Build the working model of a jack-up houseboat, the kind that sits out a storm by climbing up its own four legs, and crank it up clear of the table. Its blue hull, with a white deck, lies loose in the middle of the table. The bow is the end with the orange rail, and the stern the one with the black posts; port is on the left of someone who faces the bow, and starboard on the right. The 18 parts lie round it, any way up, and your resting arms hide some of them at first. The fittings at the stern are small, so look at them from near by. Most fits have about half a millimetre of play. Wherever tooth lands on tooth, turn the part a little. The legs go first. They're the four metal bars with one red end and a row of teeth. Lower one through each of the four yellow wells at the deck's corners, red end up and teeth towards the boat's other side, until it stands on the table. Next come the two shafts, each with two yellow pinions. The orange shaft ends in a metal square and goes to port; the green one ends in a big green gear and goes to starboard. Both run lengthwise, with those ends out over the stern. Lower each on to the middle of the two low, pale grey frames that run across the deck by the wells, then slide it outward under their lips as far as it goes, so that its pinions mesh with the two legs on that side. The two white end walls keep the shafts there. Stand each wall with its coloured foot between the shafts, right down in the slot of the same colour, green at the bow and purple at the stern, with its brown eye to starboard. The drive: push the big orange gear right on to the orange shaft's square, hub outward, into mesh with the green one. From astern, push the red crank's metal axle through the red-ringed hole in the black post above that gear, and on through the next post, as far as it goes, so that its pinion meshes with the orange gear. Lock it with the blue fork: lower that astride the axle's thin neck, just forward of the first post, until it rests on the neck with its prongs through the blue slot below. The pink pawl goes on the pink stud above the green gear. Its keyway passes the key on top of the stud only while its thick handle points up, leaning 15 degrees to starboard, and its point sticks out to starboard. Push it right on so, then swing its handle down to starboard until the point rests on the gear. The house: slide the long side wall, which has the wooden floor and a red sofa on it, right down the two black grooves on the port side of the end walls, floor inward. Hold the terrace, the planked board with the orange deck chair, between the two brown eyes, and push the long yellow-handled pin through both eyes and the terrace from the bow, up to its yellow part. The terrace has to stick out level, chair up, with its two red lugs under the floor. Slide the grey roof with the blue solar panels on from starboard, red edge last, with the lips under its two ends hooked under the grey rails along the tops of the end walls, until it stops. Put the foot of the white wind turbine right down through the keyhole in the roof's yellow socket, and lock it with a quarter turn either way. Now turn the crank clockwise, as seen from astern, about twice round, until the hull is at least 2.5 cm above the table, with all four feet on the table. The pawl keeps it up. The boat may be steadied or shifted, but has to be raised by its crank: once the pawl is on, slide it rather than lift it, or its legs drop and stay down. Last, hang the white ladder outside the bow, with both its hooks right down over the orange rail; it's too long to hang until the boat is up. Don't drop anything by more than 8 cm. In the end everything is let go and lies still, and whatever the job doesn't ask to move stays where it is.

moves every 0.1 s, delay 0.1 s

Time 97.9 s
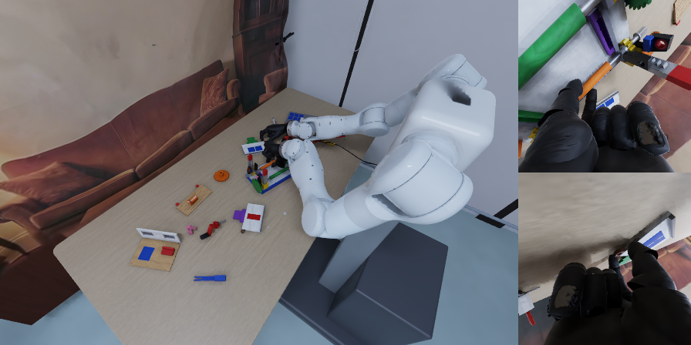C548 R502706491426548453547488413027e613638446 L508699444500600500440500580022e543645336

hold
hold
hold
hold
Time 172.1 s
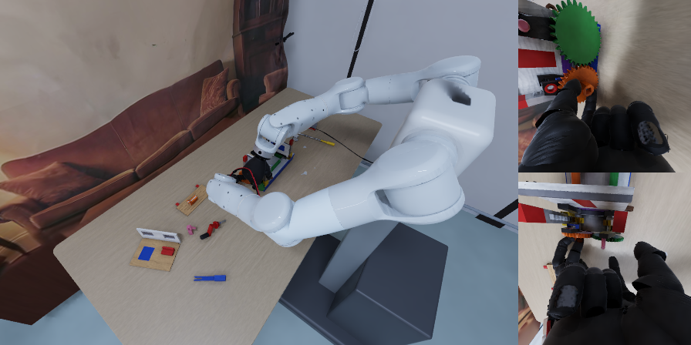C548 R498682405547588505584453526043e577610444 L477698420571516569447575538026e508621322

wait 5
L491498491
L482496483
L476492474500501506500
L477488471500503511500
L487491481499503508500
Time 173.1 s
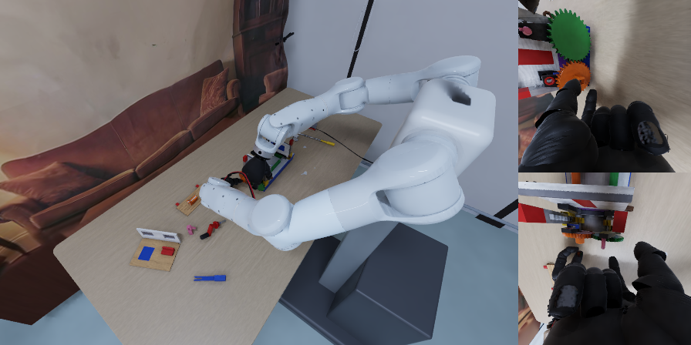C548 R498682405547588505584453526043e577610444 L470695410572521566442571540026e506619317

L491491482499504510500
L490489476500506514500
L485489467499506516500
L487491468499507517500
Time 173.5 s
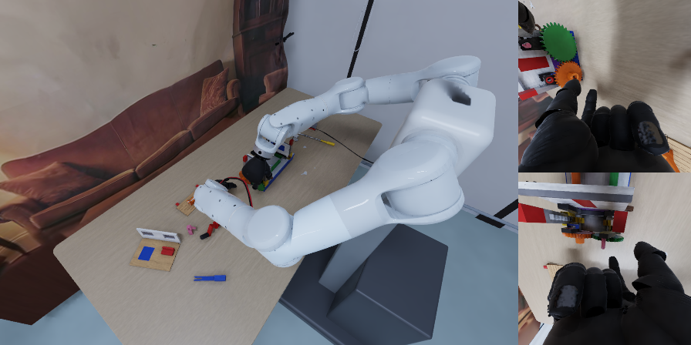C548 R498682405547588505584453526043e577610444 L465692402572533562435562543026e505615307

L489492471499507517500
L488494470499507516500
L489496469499507516500
L488497468499506516500e507493474
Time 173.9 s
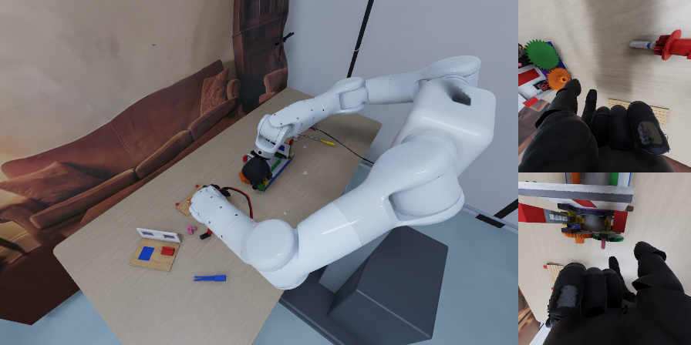C548 R498682405547588505584453526043e577610444 L460689389567551554426545550026e505609295

L489498468499507516500e508494475
L488497470500506516500
L487498469499506516500
L488501468499506516500
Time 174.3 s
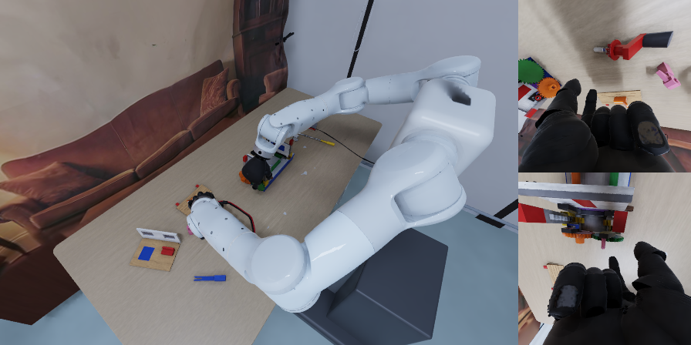C548 R498682405547588505584453526043e577610444 L453687374556569546422524558026e508605284

L490503471499506515500
L492505475499505512500
L494504480499504510500
L497503488499502505500
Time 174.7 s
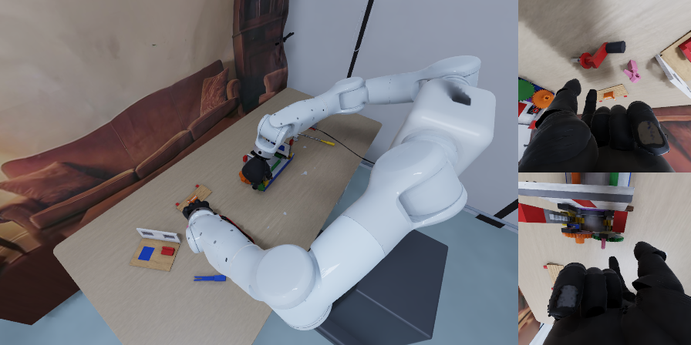C548 R498682405547588505584453526043e577610444 L450688365546579542423511563026e510602279

L497503490500501504500
L496503491500502505500
L496504488499502505500
L496502490500501504500
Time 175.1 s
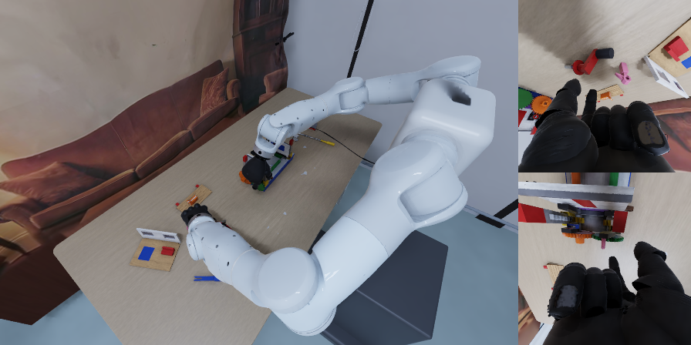C548 R498682405547588505584453526043e577610444 L448689362541582540425506565026e511601278

L497503491500501503500
L497503491499501504500
L497503492499501504500
L498502492500501503500
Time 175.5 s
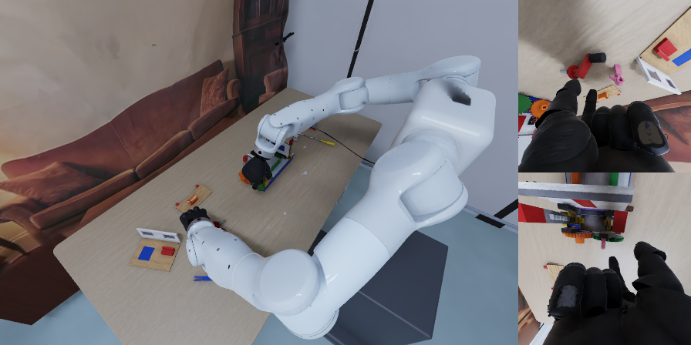C548 R498682405547588505584453526043e577610444 L447689358537584539426502567026e511601277

L499502495
L499502496
hold
hold
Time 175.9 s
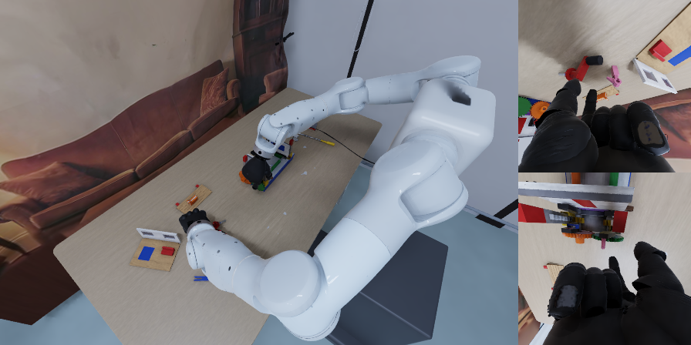C548 R498682405547588505584453526043e577610444 L447690357536585539426500567026e512601276

hold
L503508502
L506514505499501501500
L507512505
L504509504
L503508503
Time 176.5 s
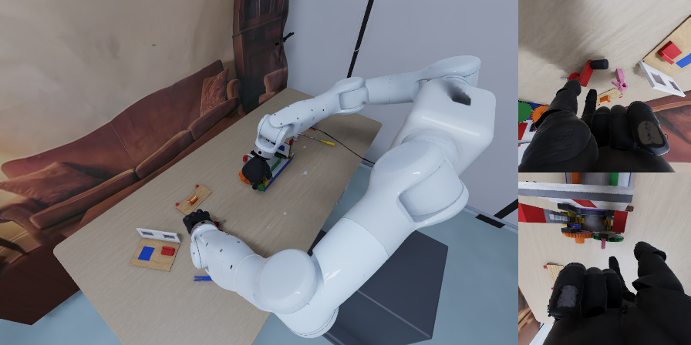C548 R498682405547588505584453526044e577610444 L448694358535586538427500568026e511603278

L504509504
L502506502
L502506502
L502506502
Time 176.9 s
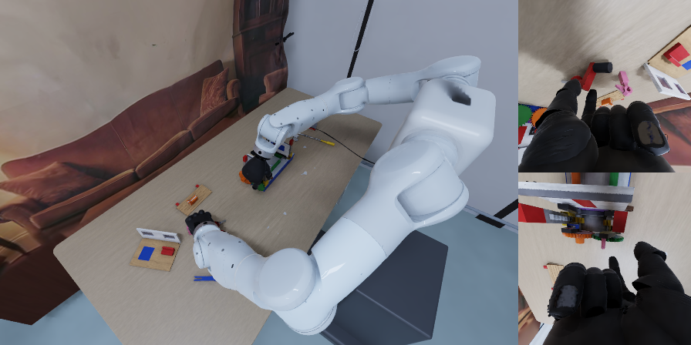C548 R498682405547588505584453526044e577610444 L449697359535586538427500568026e511605279

L503507503
L502506503
L501504502500500501491
L500501500500500501491
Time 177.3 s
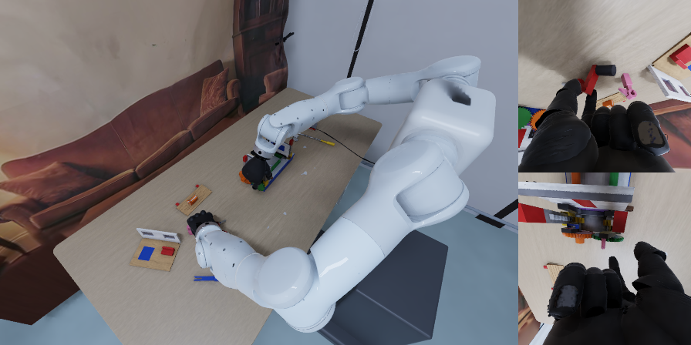C548 R498682405547588505584453526044e577610444 L450699361535586538427500568024e511606280

hold
hold
hold
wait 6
L500500500500500500481
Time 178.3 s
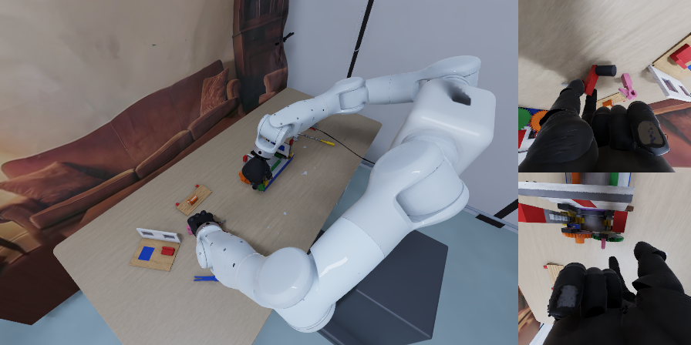C548 R498682405547588505584453526044e577610444 L450699360535586538427500568020e511606280

L500500500500500500481
L500500500500500500490
L500500500500500500491
L500500500500500500491
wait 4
R505497500507498500500 L502487504501500499491
R510494501514495501500 L503473507502499498491
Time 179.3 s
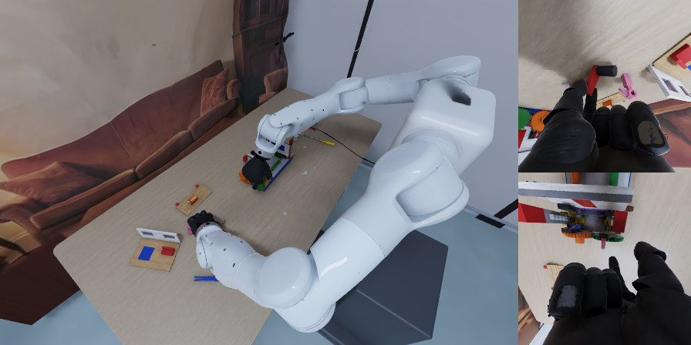C548 R498682405547588507584453525044e577610444 L451699360535586538427500568012e511605279

R510492498514493502500 L505475520506498496491
R509493498512493501500 L508485532509498495491
R508494500511495501500 L513494535508498494491
R507494499511495501500 L512495534508498493491
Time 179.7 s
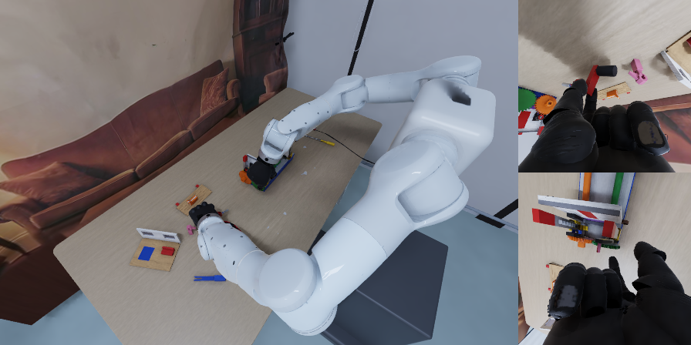C548 R502680406545585527583449523044e576608444 L454691369539580546425499566012e511604279

R508494499512494501500 L513495534509498493491
R507494499511495501500 L512496533509497493491
R507495500511495501500 L512496533508497493491
R507494500511495501500 L512495534509497493491
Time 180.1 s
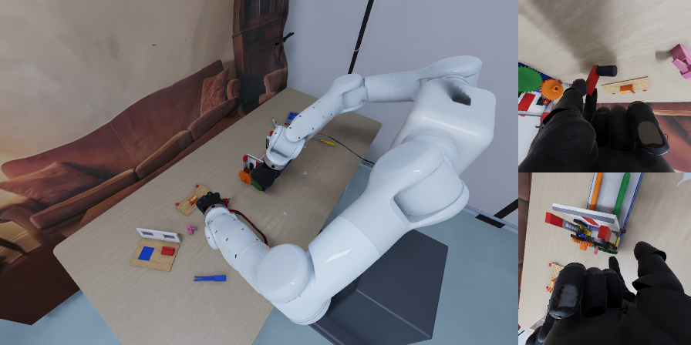C548 R506677406541579545582446519044e574607443 L460690384545568558422500562012e511610284

R508495499511495501500 L511495533509498493491e503518512
R507494499511495501500 L511497530508498494491e504518512
R507495500509495501500 L509496527507497495491
R506496500508496501500 L508497523506498495491
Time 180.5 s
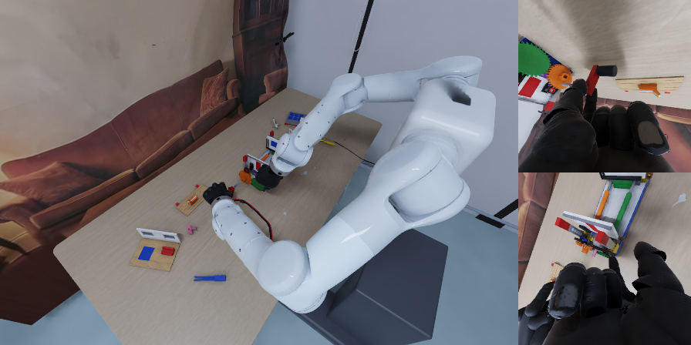C548 R509676406536572559582445517044e573606441 L464688396549557566420500559012e511615288

R505497500507497501500 L506497519505499496491
R503497499504498501500 L503498513503499498491
R503497500505498500500 L504498510
R503496501506498500500e494491497 L504498509
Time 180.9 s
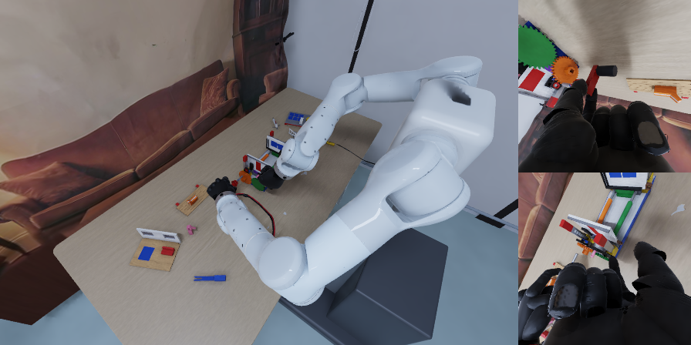C548 R511675407534567566581444515044e572605440 L466688402550552569419500558012e512618291

R503497499505497501500e494489497 L505498509501500499491
R502496501505497501500 L505498509
R503498500505498500500 L504498508
R503497500504498501500 L504498508
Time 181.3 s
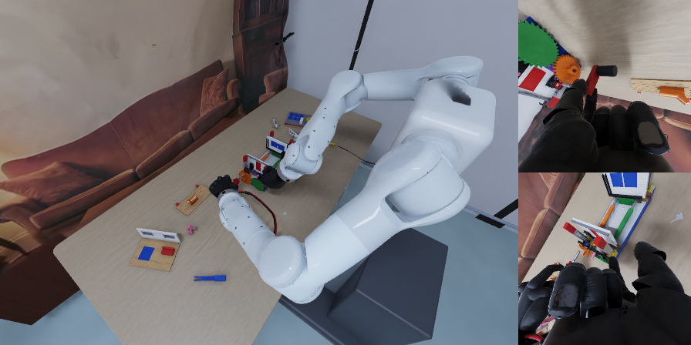C548 R512674407532563571581443514044e571602439 L468688404550552570419500558012e512619292

R503497500504498501500e495490497 L504498508
R502498500503499500500e494487496 L503498506
R499498500 L501498503
L500499502
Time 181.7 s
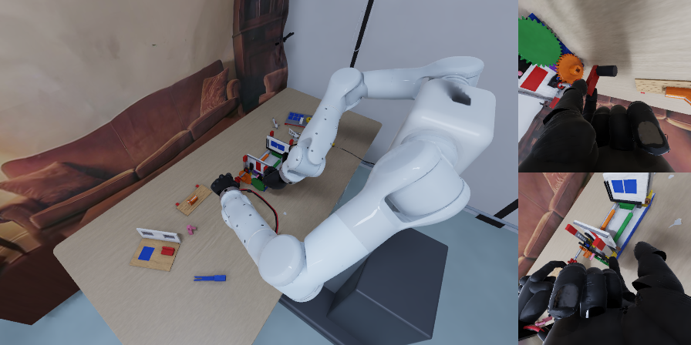C548 R513673407530560574581443513044e569600438 L469688406550551570419500558012e512619293

L500499502
L500499502
L499499501
hold
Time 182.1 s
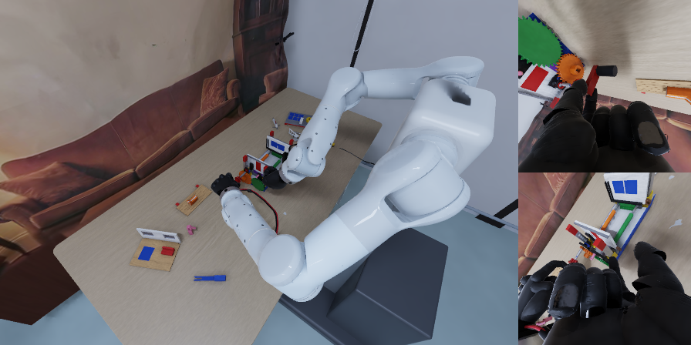C548 R513673407530560574581443513044e569599438 L469688407550551570419500558012e512619293

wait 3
L501498502498498498491
L502497503495497497491
L503495504498499498491
L502496504
L502499503
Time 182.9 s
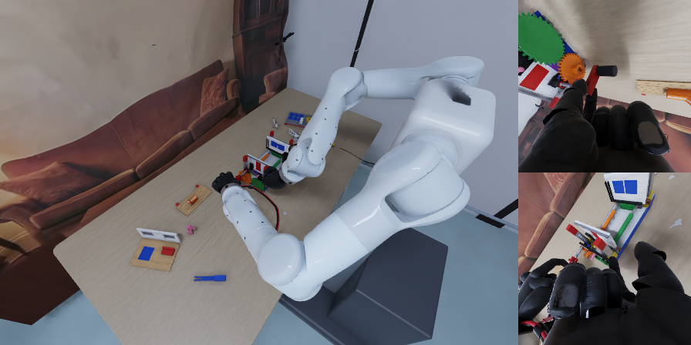C548 R513673407530560574581443513044e569599438 L470687408550552569418505556012e511619293

L502499503
L503499504
L503500505
L503500504
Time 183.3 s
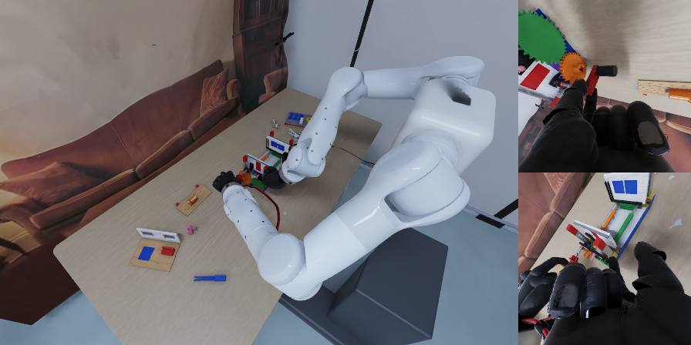C548 R513673407530560574581443513044e569599438 L471687409550552569417505556012e511619294

hold
hold
hold
L502500503500499501491
L505500506
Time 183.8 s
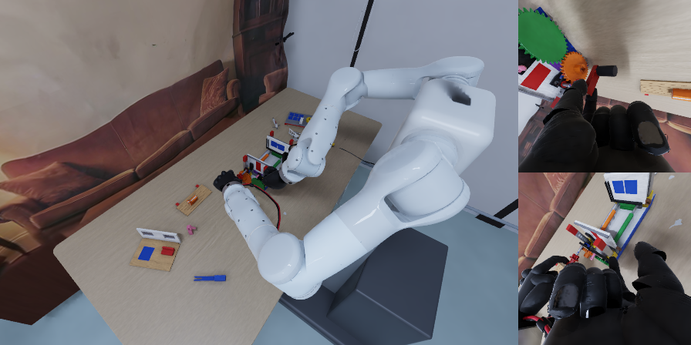C548 R513673407530560574581443513044e569599438 L472687410550552569417505556012e511619294

L507500508
L507500508
L507500507500500501491
L507501507
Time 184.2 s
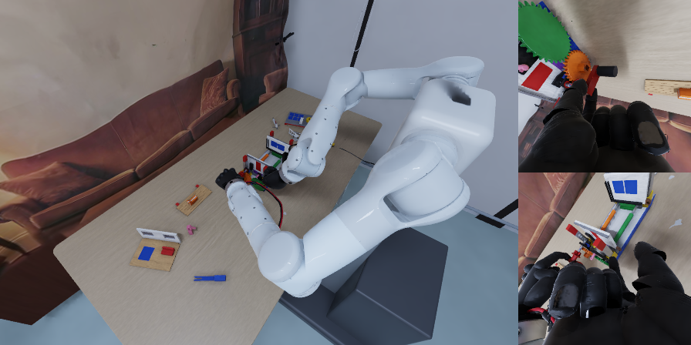C548 R513673407530560574581443513044e569599438 L473687413549553569417504555012e512620295

L506501506
L505501506
L505501505
L504500504
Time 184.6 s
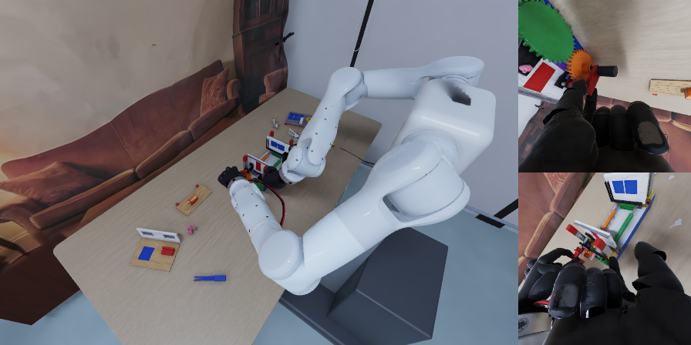C548 R513673407530560574581443513044e569599438 L475687415548553570417503555012e512621297

L504500504
L504500505
L503500503
L503500502
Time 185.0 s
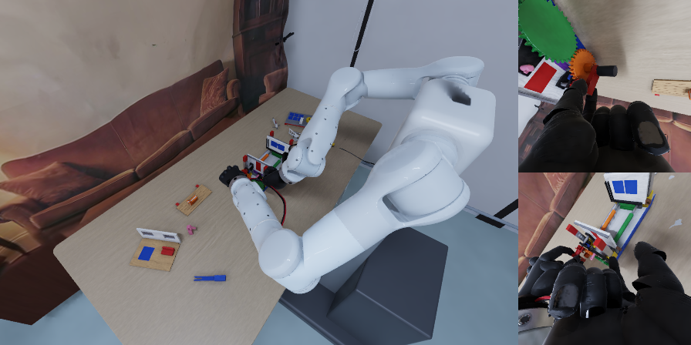C548 R513673407530560574581443513044e569599438 L476687416548553570417503555012e512622297

L502500501
L502500501
L502500501
L502500501
L502500501
L502500501
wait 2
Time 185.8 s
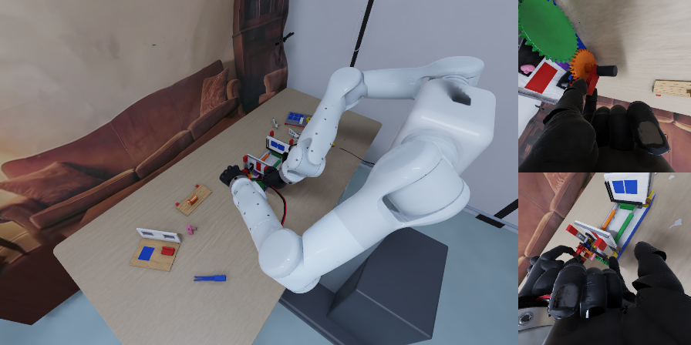C548 R513673407530560574581443513044e569599438 L477687417548553569417504555012e512622298

L500500500500500500519
L500500500500500500519
L500500500500500500512
hold
hold
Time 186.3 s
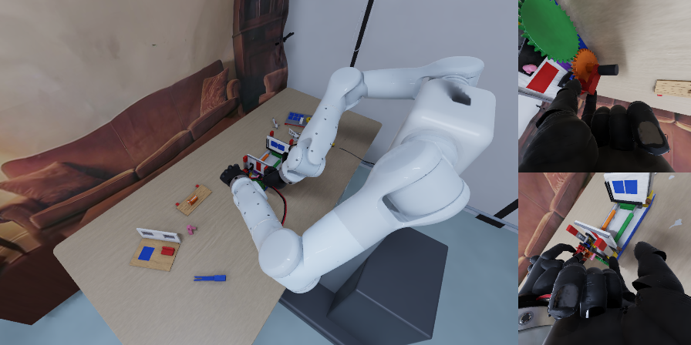C548 R513673407530560574581443513044e569599438 L477687417549553569417504556025e512621297

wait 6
L494493491
L487486481
L486489471499503503505
L490495468498507506505
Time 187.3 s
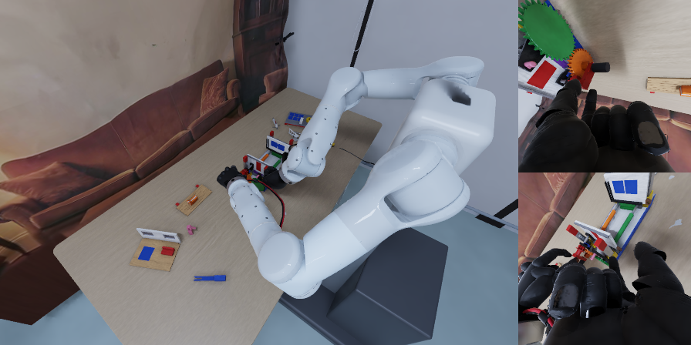C548 R513673407530560574581443513044e569599438 L473684410549554568418503557028e511618293

L494499470498507505500
L495502469497507505500
L496504467497509507500
L496505465496510507500
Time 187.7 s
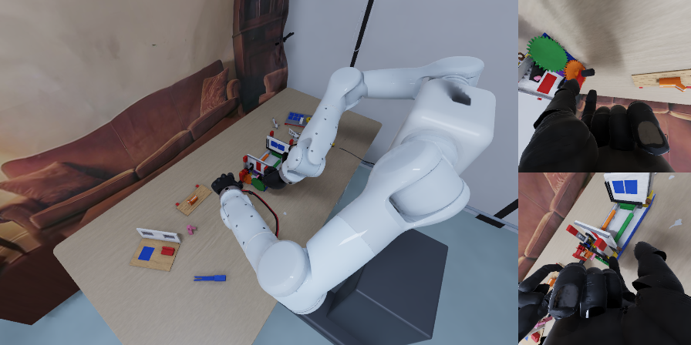C548 R513673407530560574581443513044e569599438 L471684397552561560426498567029e511612285

L496506464496509507500
L495505464497509507500
L495506464496509507500
L495507464496509507500
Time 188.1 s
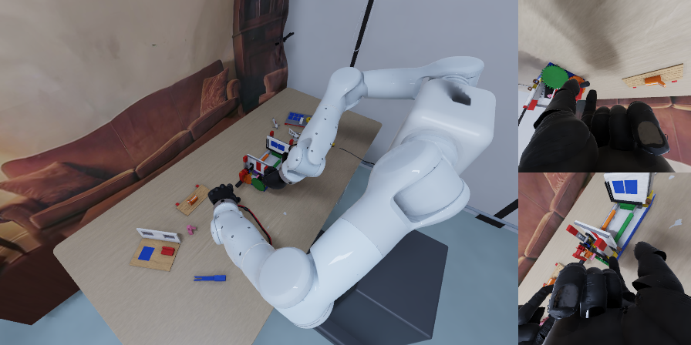C548 R513673407530560574581443513044e569599438 L470686382552570548437494577029e512607280

L496506465497509507500
L495506464496509507500
L495506464496509506500
L495505464496509507500e505496491
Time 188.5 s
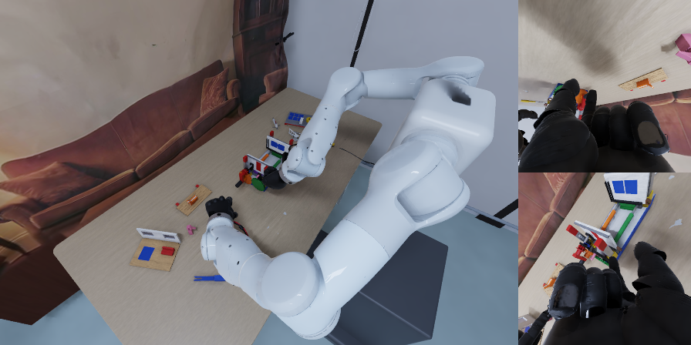C548 R513673407530560574581443513044e569599438 L469689369551577538448493585029e513604277

L494505465496508507500e505497492
L495505465497508506500
L495505464497509507500
L495506463496509507500
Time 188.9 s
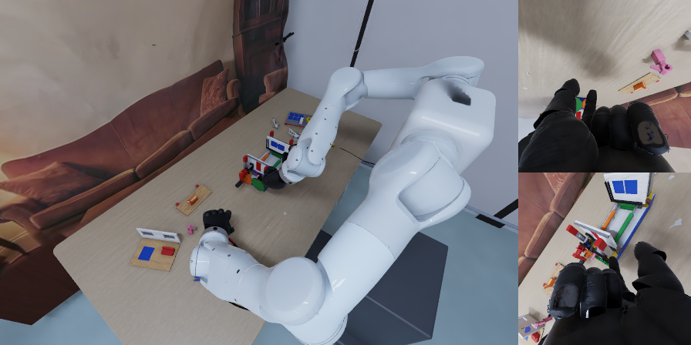C548 R513673407530560574581443513044e569599438 L467690355547584527461492592029e514602274

L496506464496509506500
L495505465496509507500
L494505465497508507500
L495505464497508507500
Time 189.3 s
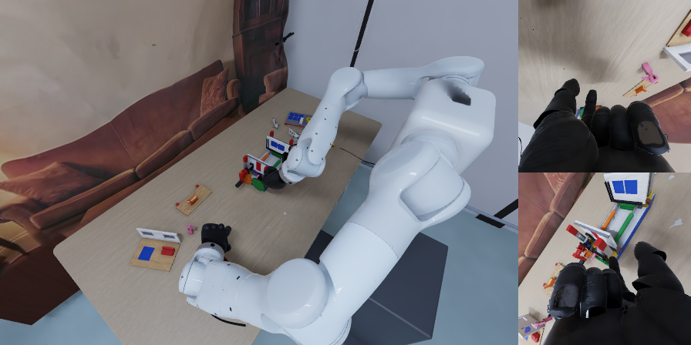C548 R513673407530560574581443513044e569599438 L466693339540590515477494597029e514600272

L495506464496509507500
L495504467496508506500
L496502480498504504500
L497502484499504503500
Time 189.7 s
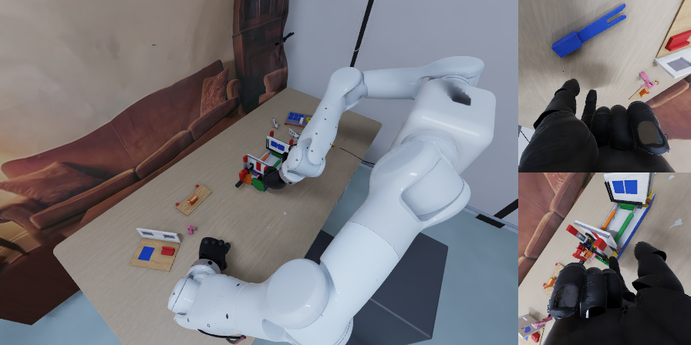C548 R513673407530560574581443513044e569599438 L464695327534594507488497599029e514600272

L498502483499505503500
L497502484498504503500
L498502488498503503500
L498501490499502503500
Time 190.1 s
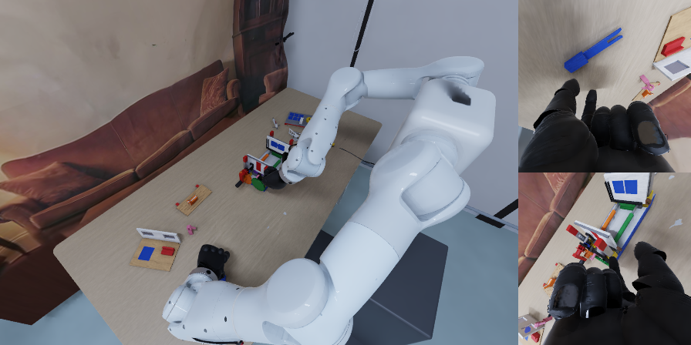C548 R513673407530560574581443513044e569599438 L464696320530595503494499600029e514599272

L498501491500502502500
L499501492499502501500
L500502493
L499500494500502501500
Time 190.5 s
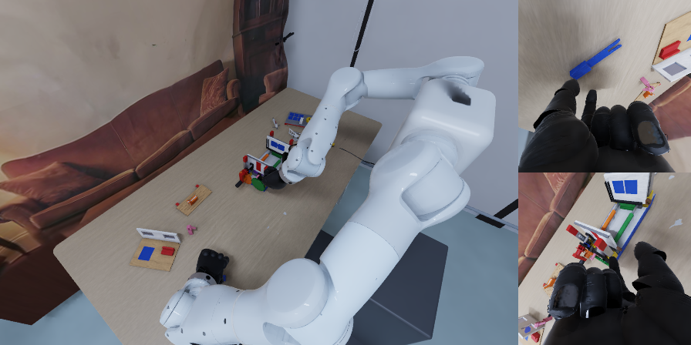C548 R513673407530560574581443513044e569599438 L463697316528596501497500600029e514599272

L499501493499502502500
L499501497
hold
hold
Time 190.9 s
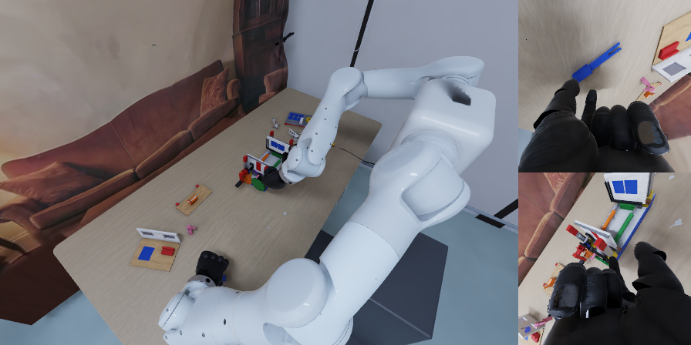C548 R513673407530560574581443513044e569599438 L463697315526596500499500600029e514600272

hold
L503508500
L505514500
L505512501
L504510500
L503510500
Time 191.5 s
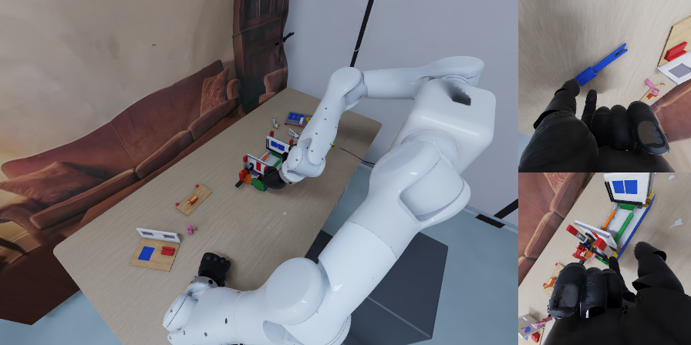C548 R513673407530560574581443513044e569599438 L464701315526597500499501600029e514602273

L504511500
L502506500
L502505500
L502506500
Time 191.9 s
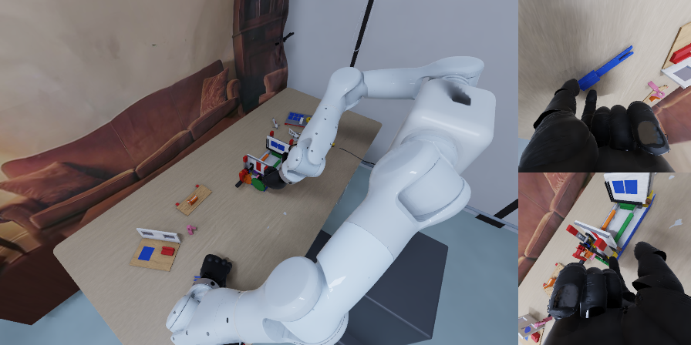C548 R513673407530560574581443513044e569599438 L465704315526597499499501600029e514604275

L504508500
L503506500
L502504500501500500488
L501502501501500500488
